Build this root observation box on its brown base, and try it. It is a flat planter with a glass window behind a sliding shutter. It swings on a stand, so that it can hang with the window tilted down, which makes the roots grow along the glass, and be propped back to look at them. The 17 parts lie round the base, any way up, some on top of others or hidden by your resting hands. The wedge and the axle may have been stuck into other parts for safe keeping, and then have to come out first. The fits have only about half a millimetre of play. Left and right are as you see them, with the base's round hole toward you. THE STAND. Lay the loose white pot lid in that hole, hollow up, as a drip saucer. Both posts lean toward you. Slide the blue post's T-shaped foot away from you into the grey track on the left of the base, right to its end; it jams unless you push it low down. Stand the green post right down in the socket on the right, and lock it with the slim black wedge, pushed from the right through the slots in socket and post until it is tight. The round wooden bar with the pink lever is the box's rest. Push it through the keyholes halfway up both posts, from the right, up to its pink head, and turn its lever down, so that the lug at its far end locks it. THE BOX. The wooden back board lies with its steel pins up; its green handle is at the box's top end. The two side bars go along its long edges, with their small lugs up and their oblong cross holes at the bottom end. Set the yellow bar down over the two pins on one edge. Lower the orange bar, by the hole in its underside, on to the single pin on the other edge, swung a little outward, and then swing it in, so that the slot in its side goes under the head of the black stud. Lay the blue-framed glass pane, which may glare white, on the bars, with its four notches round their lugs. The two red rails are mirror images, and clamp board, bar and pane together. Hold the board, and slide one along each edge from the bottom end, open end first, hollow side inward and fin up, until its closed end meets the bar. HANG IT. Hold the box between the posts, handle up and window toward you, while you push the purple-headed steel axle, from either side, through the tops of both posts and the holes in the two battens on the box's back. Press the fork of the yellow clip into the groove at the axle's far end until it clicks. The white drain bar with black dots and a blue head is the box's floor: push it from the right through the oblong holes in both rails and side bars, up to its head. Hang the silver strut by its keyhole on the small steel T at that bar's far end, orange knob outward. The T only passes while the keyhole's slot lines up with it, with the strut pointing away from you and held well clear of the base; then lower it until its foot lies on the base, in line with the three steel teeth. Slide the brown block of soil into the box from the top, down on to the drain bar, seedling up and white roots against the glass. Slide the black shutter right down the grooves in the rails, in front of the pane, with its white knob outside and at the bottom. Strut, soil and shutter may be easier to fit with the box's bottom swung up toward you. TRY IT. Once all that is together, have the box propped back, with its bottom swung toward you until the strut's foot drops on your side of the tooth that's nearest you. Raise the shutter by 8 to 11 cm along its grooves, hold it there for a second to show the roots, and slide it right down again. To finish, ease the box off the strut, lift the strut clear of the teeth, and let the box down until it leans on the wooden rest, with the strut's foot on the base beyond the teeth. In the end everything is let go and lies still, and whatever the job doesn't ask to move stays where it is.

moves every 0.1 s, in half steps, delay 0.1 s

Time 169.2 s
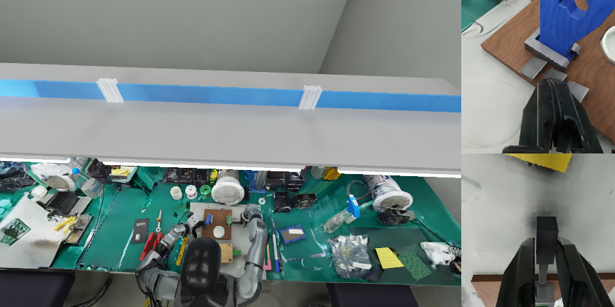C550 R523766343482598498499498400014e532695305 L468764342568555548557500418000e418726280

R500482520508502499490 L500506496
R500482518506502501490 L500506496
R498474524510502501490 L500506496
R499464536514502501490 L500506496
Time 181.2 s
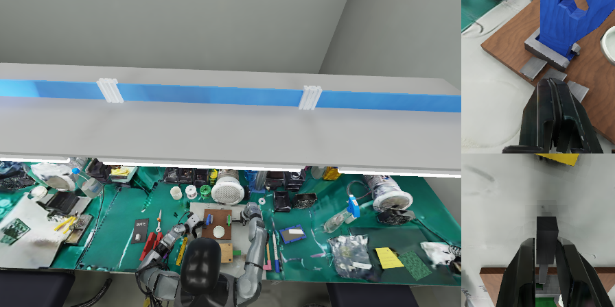C550 R523764345482598499499499400014e531695306 L468764342568556547557500418000e418726280

R499482516506502501490 L500506496
R499484516506502501490 L500506496
R500480520508502499490 L500506496
R500482520508502499490 L500506496
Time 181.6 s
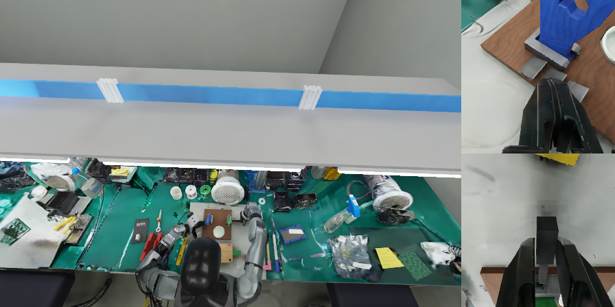C550 R523764345482598499498499400014e531695306 L468764342568556547557500418000e418726280

R500482518506502499490 L500506496
R500482520508502499490 L500506496
R500482520508502499490 L500506496
R499484516506500501490 L500506496
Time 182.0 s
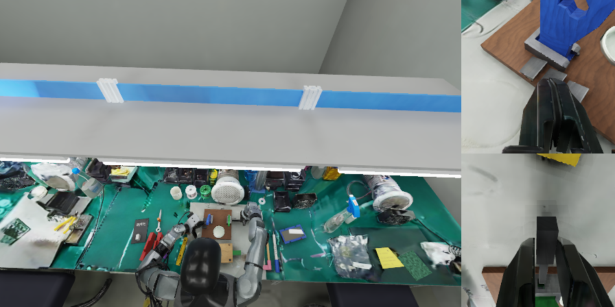C550 R523764345482598499498499400014e531694306 L468764342568556547557500418000e418726280

R500482520506502499490 L500506496
R500480520508502499490 L500506496
R500482518506502499490 L500506496
R497482516506502501490 L500506496
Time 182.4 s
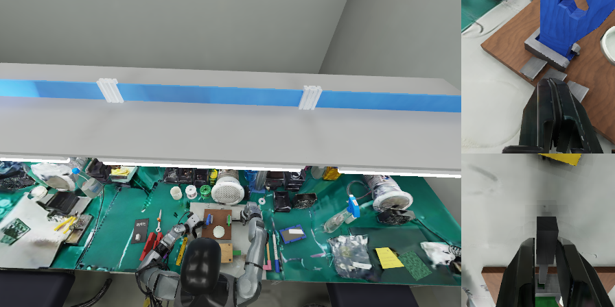C550 R523764345482598499498499400014e531695306 L468764342568556547557500418000e418726280

R500482520508502501490 L500506496
R498482518506500501490 L500506496
R500482518506502501490 L500506496
R500482518508502499490 L500506496
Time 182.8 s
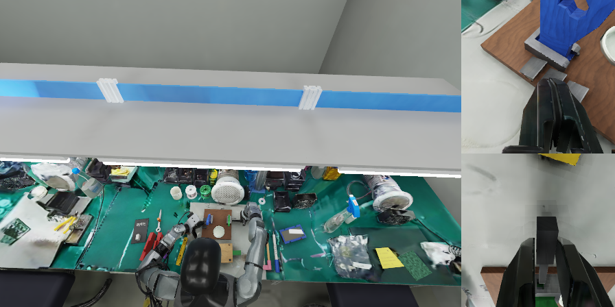C550 R523764345482598499499499400014e531695306 L468764342568556547557500418000e418726280

R497484516506502501490 L500506496
R499482516506502499490 L500506496
R502480522508502499490 L500506496
R498482518506502499490 L500506496
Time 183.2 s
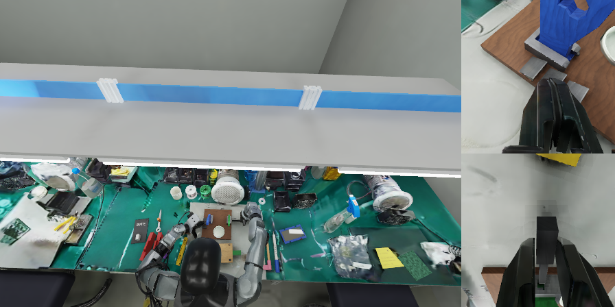C550 R523764345482598499498499400014e531695306 L468764342568556547557500418000e418726280

R500482520508502499490 L500506496
R500482518508502499490 L500506496
R500482518506500501490 L500506496
R500480518506500499490 L500506496
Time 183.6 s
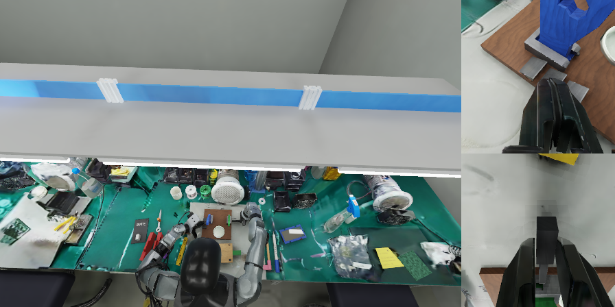C550 R522764345482598499498499400014e531695306 L468764342568556547557500418000e418726280

R502480522508502499490 L500506496
R497482516506502501490 L500506496
R500480518508502499490 L500506496
R500480520508502499490 L500506496
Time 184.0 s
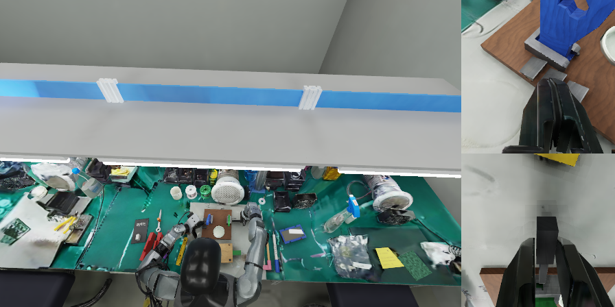C550 R523764345482598499499499400014e531695306 L468764342568556547557500418000e418726280

R500480520508502499490 L500506496
R502482520508502499490 L500506496
R500482518506500499490 L500506496
R500482518506500499490 L500506496
